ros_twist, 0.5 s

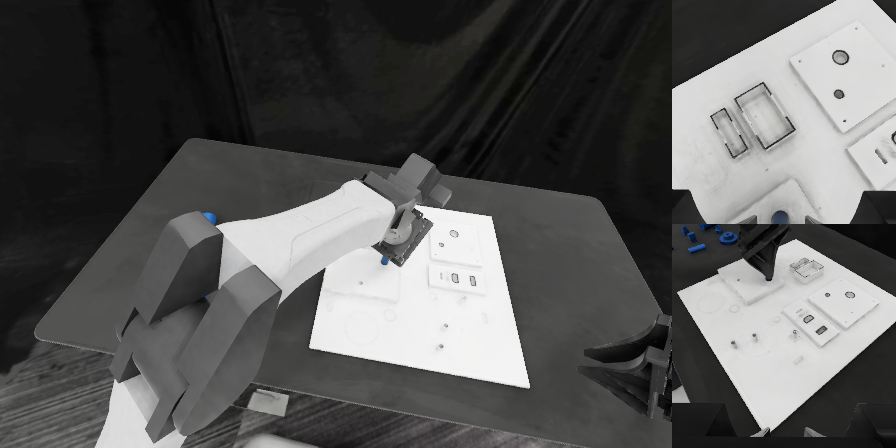R 287 -334 116, 48 64 -59, 79 -61 -2, 30. L 458 -43 49, 45 -28 -85, -54 -84 0, 40. Camera 128 34 548, 61 6 -79, 17 -98 5

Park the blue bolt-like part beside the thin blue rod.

right_twist: {linear: {x: 0.000, y: 0.000, z: 0.000}, angular: {x: 0.00, y: 0.00, z: 0.00}}
right_gripper: {position: 0.030}
left_twist: {linear: {x: -0.003, y: 0.003, z: 0.038}, angular: {x: -0.01, y: 0.00, z: -0.01}}
left_gripper: {position: 0.000}
